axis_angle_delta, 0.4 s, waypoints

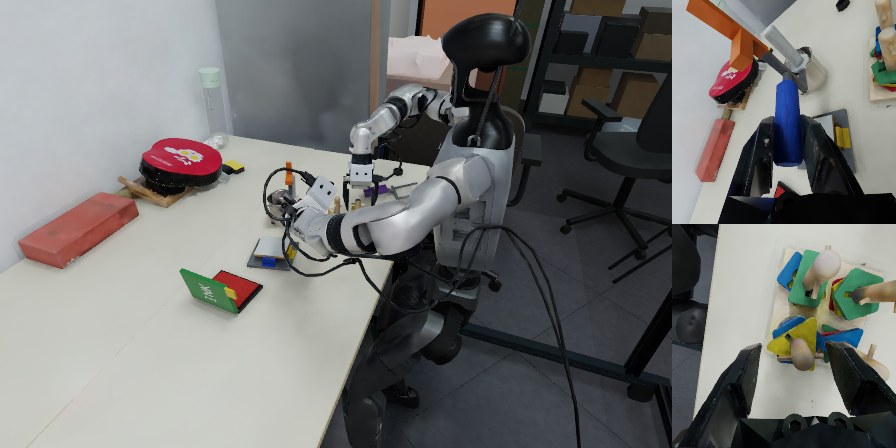R 232 -50 73, -8 25 -97, 95 30 0, 54. L 334 127 147, 61 -71 -36, -67 -21 -72, 20. Camera -16 792 627, 28 -77 -57, -94 -35 0

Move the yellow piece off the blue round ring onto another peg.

right position: 0.0 0.0 -0.7; rotation: 0.23 -0.45 0.86 0.6; gripper: 2.5
left position: 0.0 0.0 0.0; rotation: -0.64 -0.25 -0.73 0.1; gripper: 0.8
